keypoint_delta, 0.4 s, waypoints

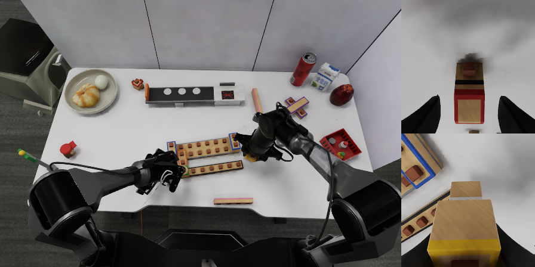R 155 745 268, -8 100 -2, 90 7 -42, 31. L -192 789 222, -47 86 18, -35 0 -94, 49. Camera 859, -1 91 42, 100 1 0

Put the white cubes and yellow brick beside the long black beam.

R452500496496494491427492502 L500500500498500496502500504
